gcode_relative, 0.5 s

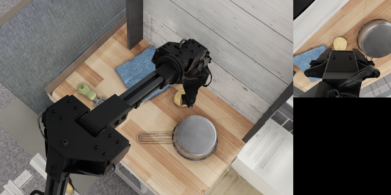R 372 13 63, -2 0 -100, -65 -76 1, 44. Camera 96 -132 761, 28 25 -93, 67 -74 0

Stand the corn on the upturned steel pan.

G91 G1 X3.7 Y0.4 Z-40.5 A-0.1 B-0.6 C-6.8 S46.6
